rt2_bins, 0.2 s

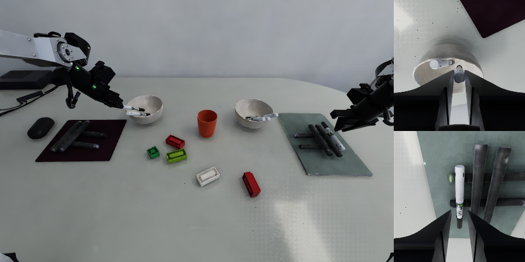R 429 -495 72, 21 -1 -98, 2 100 -1, 23. L 489 276 119, 41 -24 -88, 52 85 1, 13. Camera 30 -1 463, 70 0 -71, 1 -100 0

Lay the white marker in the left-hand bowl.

0 128 128 125 127 128 129 185 129 126 125 130 130 131 255
